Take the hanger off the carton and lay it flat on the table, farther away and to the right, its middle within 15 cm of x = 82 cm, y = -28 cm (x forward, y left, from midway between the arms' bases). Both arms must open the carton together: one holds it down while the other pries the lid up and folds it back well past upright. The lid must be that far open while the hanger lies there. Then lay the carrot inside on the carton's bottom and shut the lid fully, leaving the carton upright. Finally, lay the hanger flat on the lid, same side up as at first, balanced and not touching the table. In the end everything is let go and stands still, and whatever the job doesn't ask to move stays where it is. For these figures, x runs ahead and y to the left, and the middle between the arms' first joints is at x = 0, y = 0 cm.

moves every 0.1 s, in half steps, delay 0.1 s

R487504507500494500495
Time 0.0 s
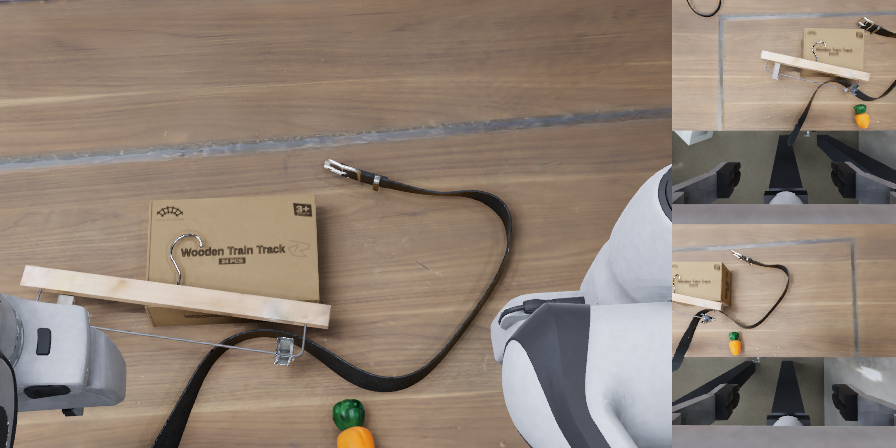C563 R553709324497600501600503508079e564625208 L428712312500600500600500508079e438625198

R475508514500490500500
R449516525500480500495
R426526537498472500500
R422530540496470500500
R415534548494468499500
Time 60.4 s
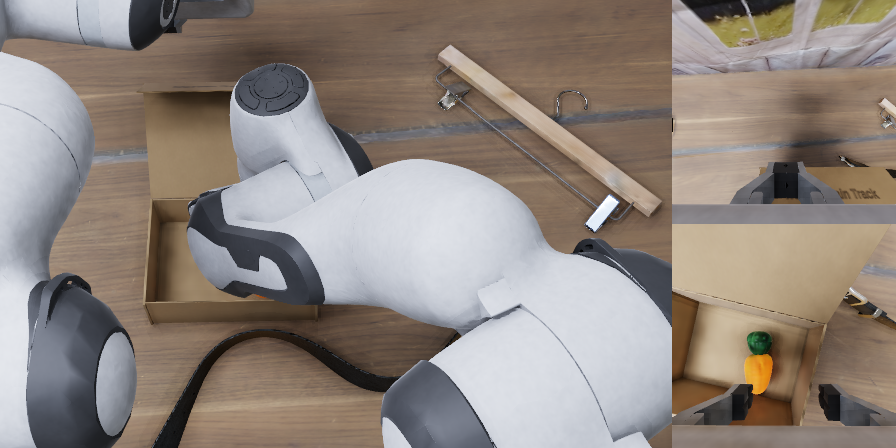C563 R483764381501600498596499527056e530647296 L448729429500599517600499503000e436661302

R581474476502486502500 L534536503
R587474473502486502500 L542542506
R591474473504486504500 L546546507
R585476474504486504500 L541542508
R588476483504486502495 L535542508
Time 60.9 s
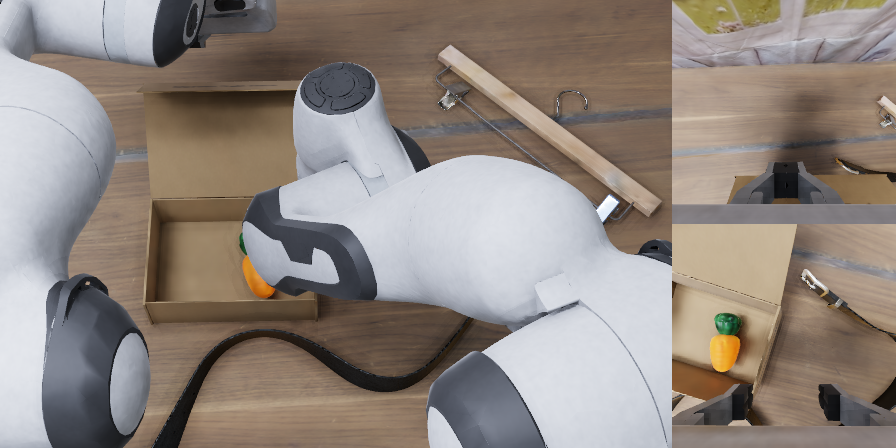C563 R500761379501600498594500535056e538641293 L455737429502599516600498504000e438664303

R589478491504484502495 L529544509501500506500
R575480495504486502500 L521534510501500506500
R575486514504486502500 L511534509501500508500
R573490529504486502500 L505534509501500508500
R563492534504486502500 L501530508503500508500
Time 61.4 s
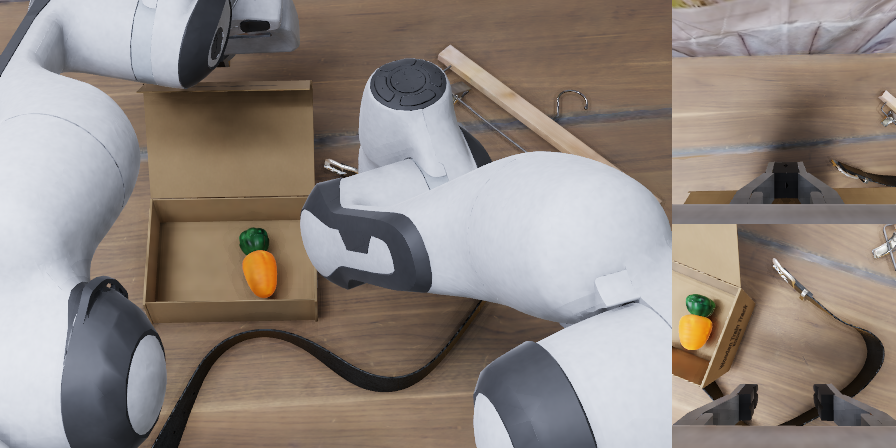C563 R514760380501600498591500541047e543638292 L460744429503599516600497504000e439668305

R564494547502486502500 L497526508503500508500
R562498559502486502500 L497522506503500510500
R556500562502488502500 L496516504503500510500
R559506568500488502500 L496506496503500510500
R561512572500486502500 L497498488503502510500
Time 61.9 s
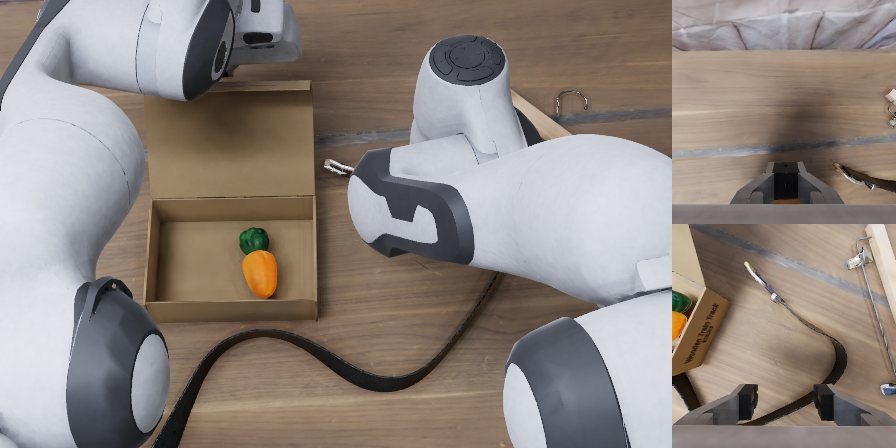C563 R528758388500600499587500548047e549639295 L460749429503599516600496504000e440669306

R555512570500486502500 L496494481501502510500
R557512572500486502500 L495484467501502510500
R559512574500486502500 L494472455499500510500
R553510570500488502500 L493466451499500510500
R557510574500486502500 L490460441497500510500
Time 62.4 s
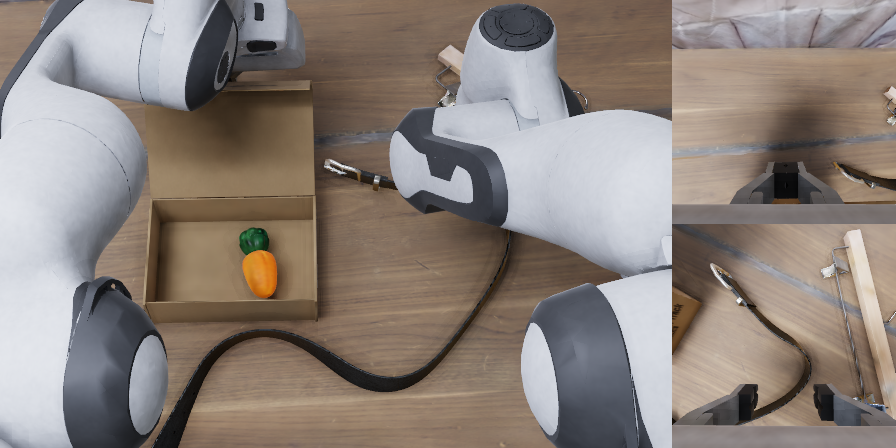C563 R540760399500600500584500555047e553644301 L461749426503599517600496504000e440666304

R559510576500486502500 L488458435497500510500
R555510572500486502500 L486462436495500510500
R557510574500486502496 L485464428493500509500
R559510576500486502500 L486468422493500507500
R553510572500486502500 L486472424493500507500
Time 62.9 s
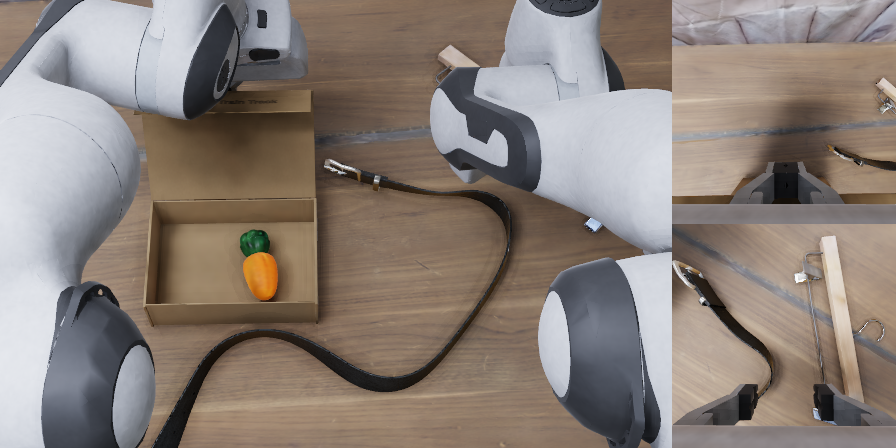C563 R551761409500600499580500560044e557650306 L462744419502599515600497504000e439657299

R557510574500486502500 L486476416491500505500
R560510578500484502505 L489480410491500505500
R555510574500486502505 L490482415492500503500
R553516574502486502500 L492488403492500501500
R551524573502484502500 L492492395490498501500
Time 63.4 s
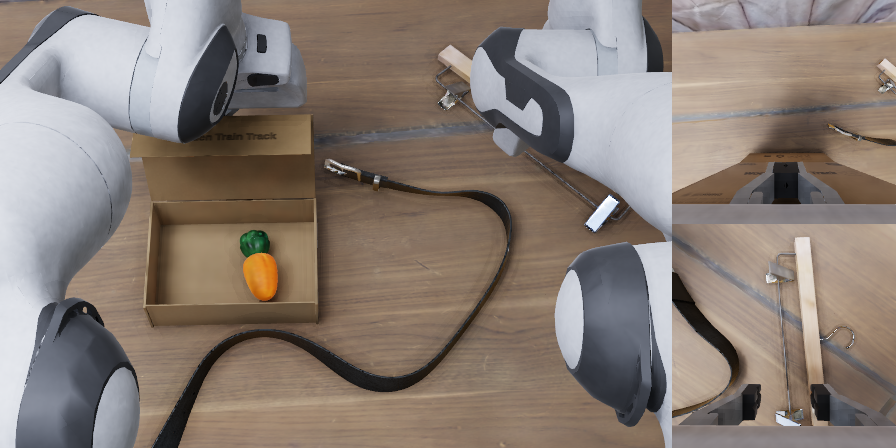C563 R563762420500600499575501566042e562659312 L462741407500600510600500503000e439647292

R534522558502486500500 L493494413492498501500
R522522544500490500500 L493502409492498501500
R509520533500492500500 L493510407492498499500
R500512524500492502500 L493508425492498499500
R496504520502494502500 L492518421492498499500
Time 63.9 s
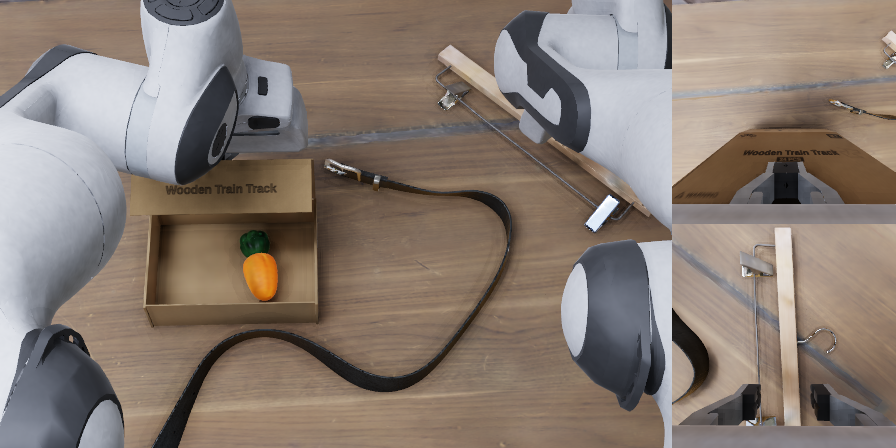C563 R570766427501600498572501569042e565668316 L462744391499600503600500503000e439640285

R494500516502494502500 L492526419492498499500
R495496512 L492520435
R495496512 L493532433
R495498510 L493540433
R497498510 L493530445
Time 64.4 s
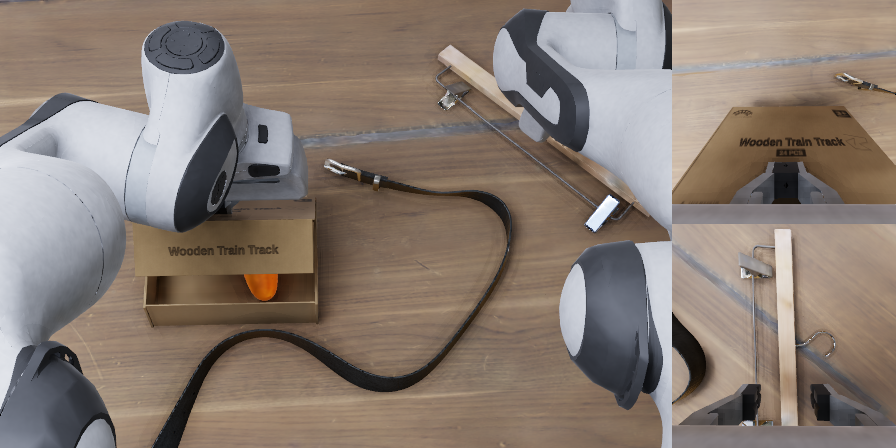C563 R570766428500600499571500570042e565670317 L462750381500600500600500503000e439637283

R497502506 L493542445
R500502504 L493548447
L492536459
L491546465
L491556473
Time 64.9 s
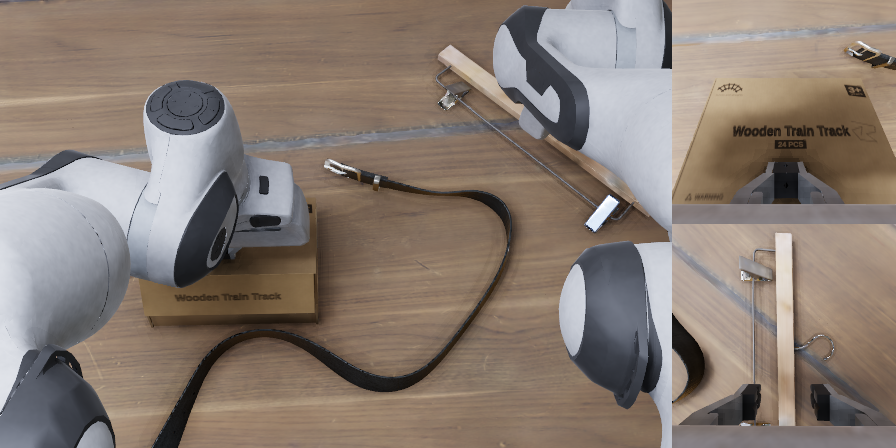C563 R569766429500600499570501571042e565671317 L463760372501600500600499503000e439637282

L492560483
L489564489
L488554497
L488542503499502506500
L489526505501502506500
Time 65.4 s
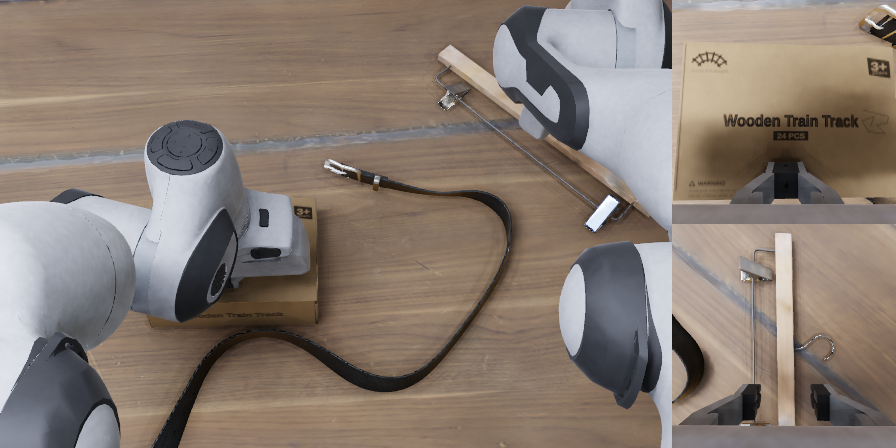C563 R569766429500600499570501571042e565671318 L463769368503600499600497505000e439640285

L489512509501502508500
L491512509501502508500
L491512509501502506500
L491512509501502506500
L491512509501502506500
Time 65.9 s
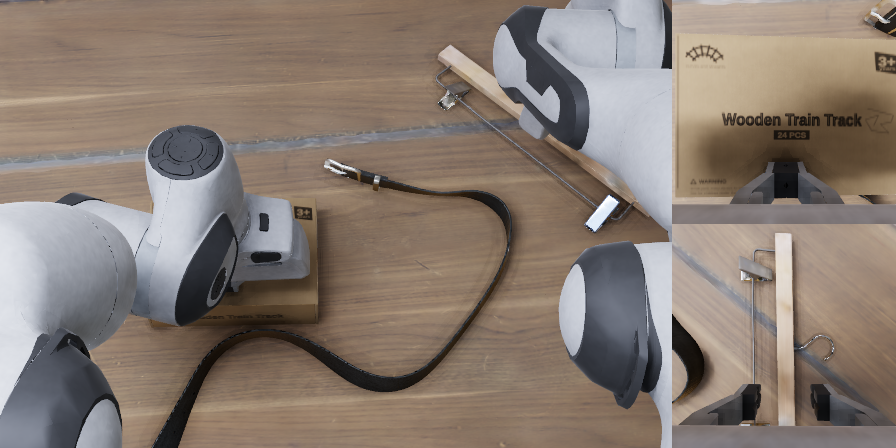C563 R569766429500600499570501571042e565671318 L463770368502600499600498504000e439640286

L491502509501502506500
L491494509
L487468507501502506507
L485444507502502504507
L466424497502504504517
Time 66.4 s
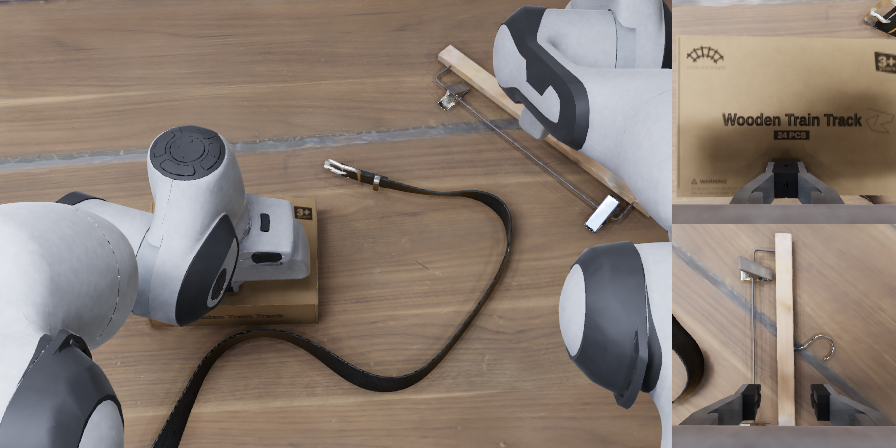C563 R569766429500600499570501571042e565671318 L463770368502600499600498504001e439640285

L447408485499506506516
L446420478498506504509
L431428463498508504513
L424436452496510502513
L417440445496512500509
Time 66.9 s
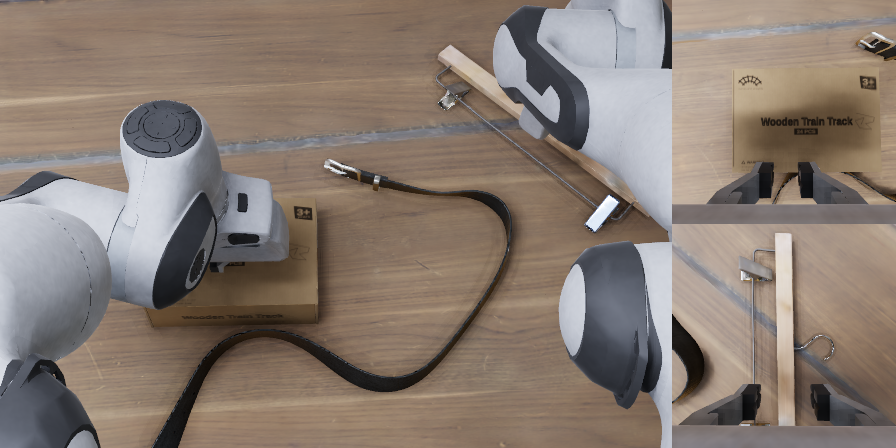C563 R569766429500600499570501571042e565671318 L456759369499600501600501502025e437634279

L413440443496512500513
L413436443496512500513
L415436441496510500509
L417434441496510498513
L417434441496510498513
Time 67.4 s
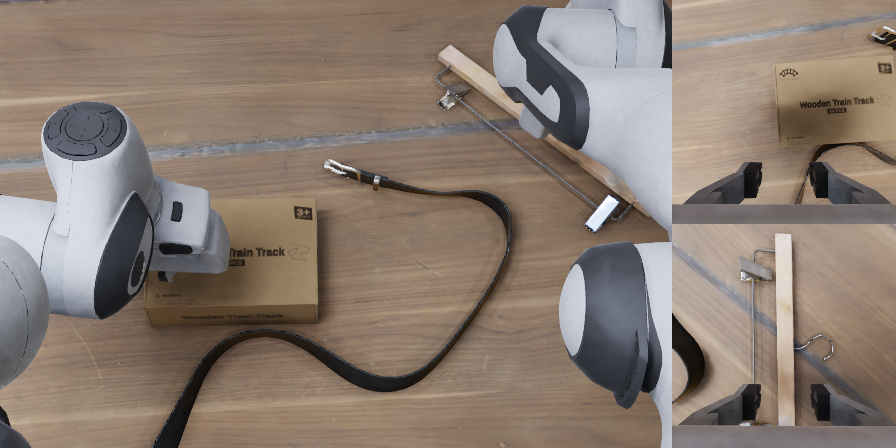C563 R569766429500600499570501571042e565671317 L441751363499600501600501496043e434628269

L417436441496512498509
L441450452498510498500
L448454455498508498507
L456460457498508498507
L458462460496508498506
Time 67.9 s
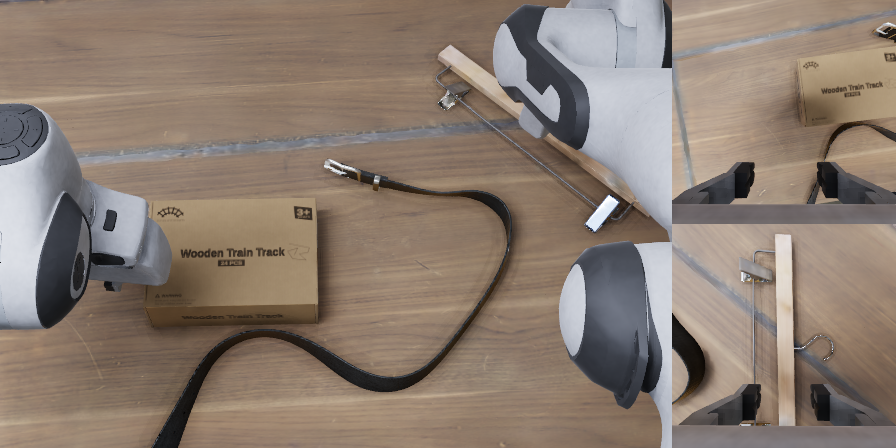C563 R569766429500600499570501571042e565671317 L428743357499600501600501491056e432624260

L459462464496506498500
L463464466496506498500
L473470469
L479472472
L483476472
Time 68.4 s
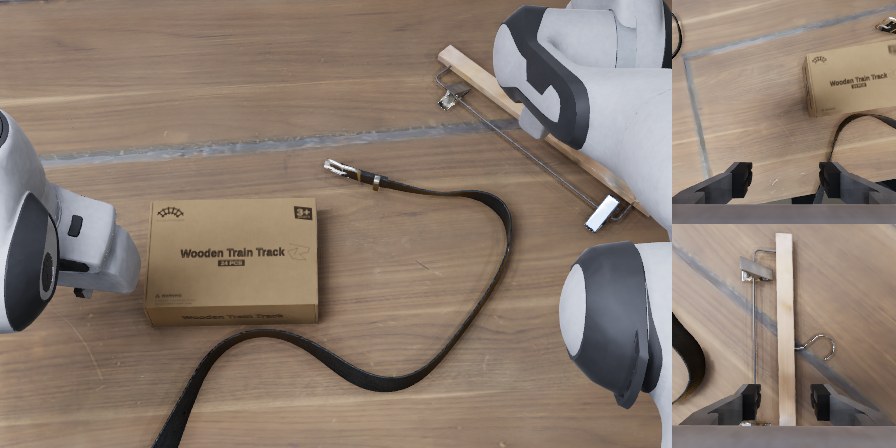C563 R569766428500600499570501571042e565671317 L421740354498600500599502489058e432622256

L483476474
L481476474498504496500
L481474474498504496500
L484476474498504496500
L490478477
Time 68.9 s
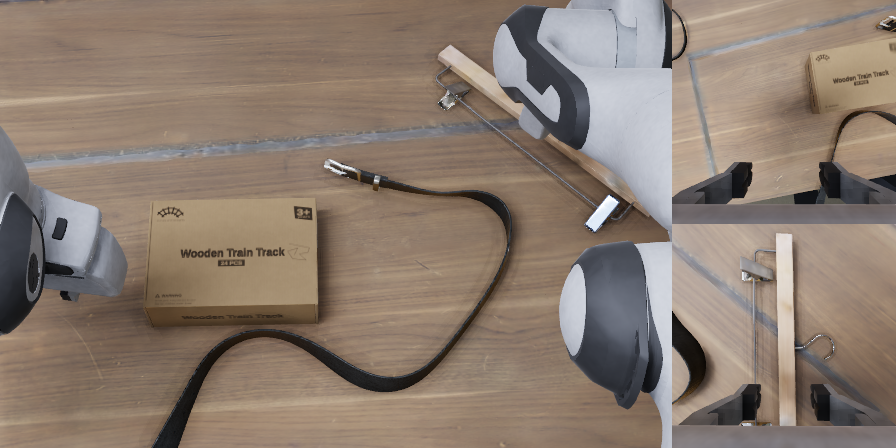C563 R569766428500600499570501571042e565670317 L418738352498600500599502488058e432622254

L494482479
L498484482
L498484482
L498484482
L498486484
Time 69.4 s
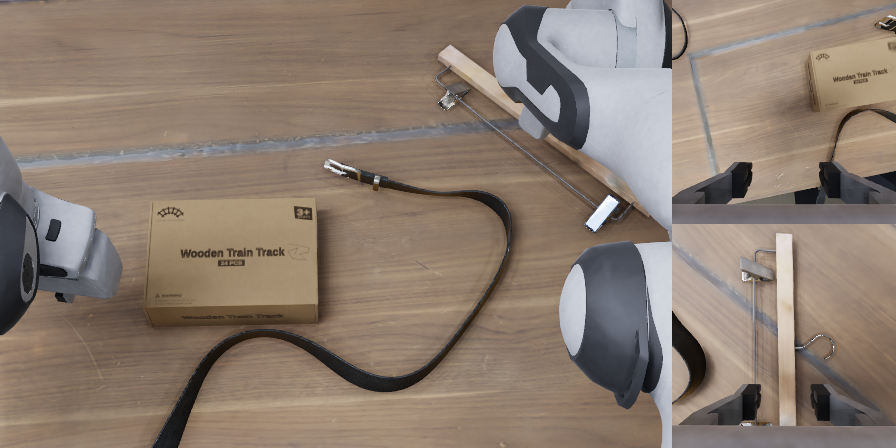C563 R569766428500600499570501571042e565670317 L418737351499600500599501487058e432621252

L497488488
L499494492
hold
hold
L500504504
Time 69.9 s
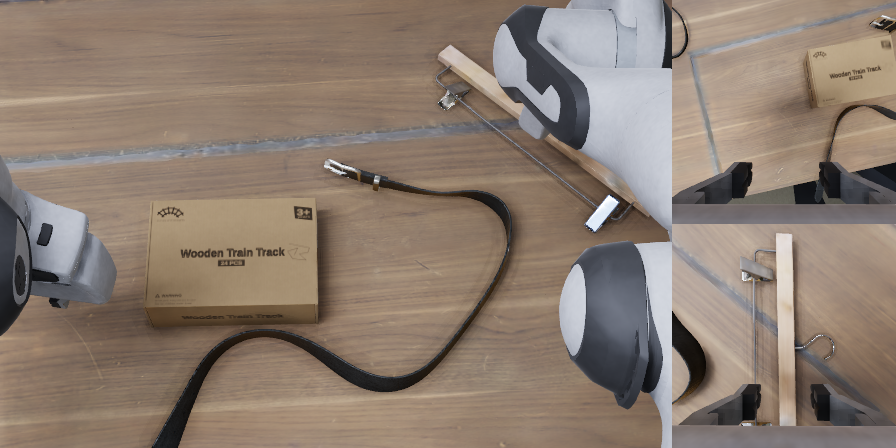C563 R569766428500600499570501571042e565670317 L417735349500600500599500486058e433621250

L500504504
L499504506
L499504506
L499504506
L499504506
L499504506
L499504506
R500514500 L499504506
R502526500 L499502506
R502550500 L499502506
R504572504500498500500 L499500506
R503584506 L499500506
R505588509 L499498506
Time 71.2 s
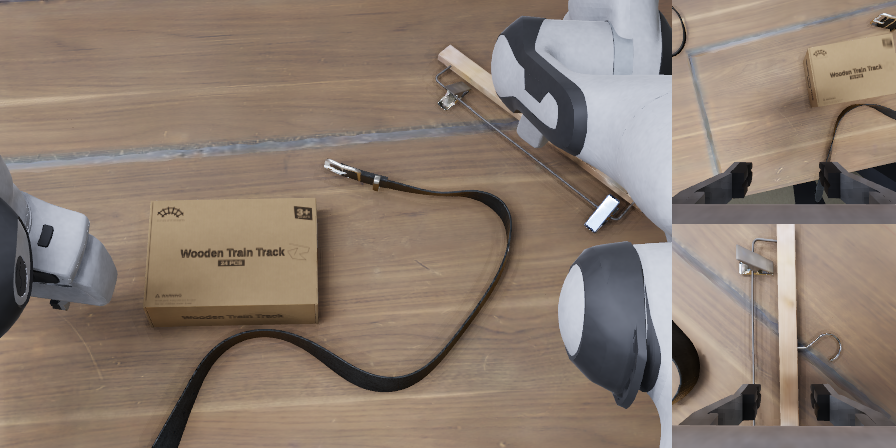C563 R569771427500600499570501571042e565672318 L417736349500600499599500486058e433621250

R505576513
R504560517
R504540519
R504526521
R504516519
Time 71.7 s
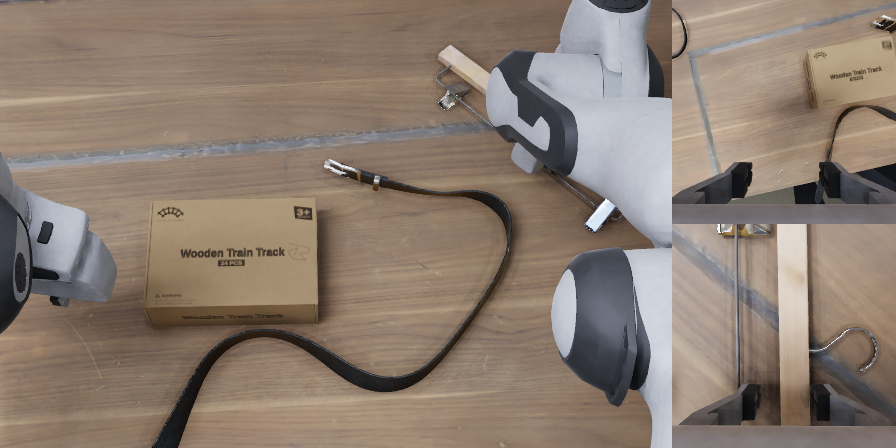C563 R569783426500600498570502571042e565678320 L417735350500600500599500486058e433621251

R504510519
R504508519
R504508517
R502510516
R503510514
R503510514
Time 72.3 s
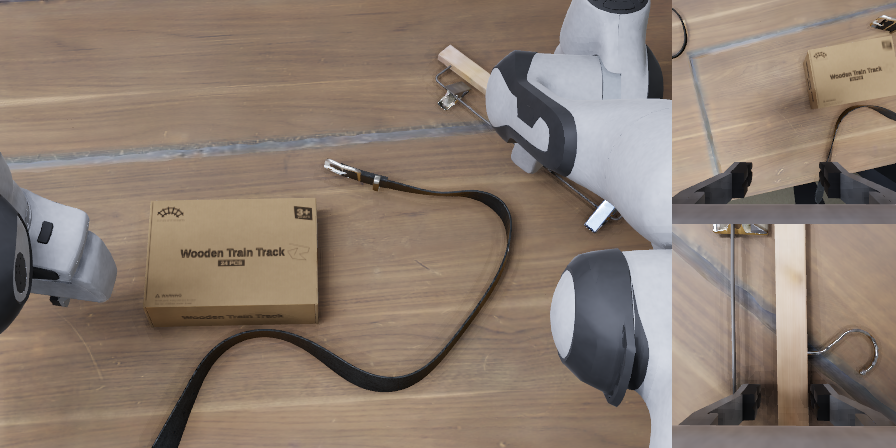C563 R569783427500600499570501571042e565680320 L417735350500600500599500486058e433621251

R503506512
R503502508500498500469
R502498504500498500469
R500494500498498500479
R500494498498500500486
